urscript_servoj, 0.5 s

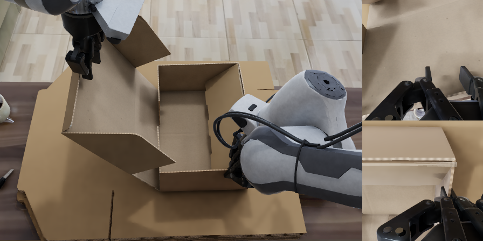R joints 46 -28 -36 -165 0 146 -80, 336 -172 156, 0 27 -96, -100 -3 0, 3. L joints 17 -6 -36 -115 -1 109 -96, 492 132 335, -2 6 -100, -97 23 3, 44. Camera -5 -22 899, 55 -4 -84, -1 -100 5
servoj([0.8059, -0.4829, -0.6259, -2.8757, -0.0006, 2.5502, -1.3952]) # right
rq_move(245) # right
servoj([0.3012, -0.1102, -0.6325, -2.0081, -0.0098, 1.8991, -1.6822]) # left
rq_move(128) # left

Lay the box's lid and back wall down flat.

servoj([0.8154, -0.4483, -0.6250, -2.8688, 0.0041, 2.5663, -1.3843]) # right
rq_move(254) # right
servoj([0.3367, -0.1494, -0.5732, -2.1731, -0.0062, 2.0436, -1.5712]) # left
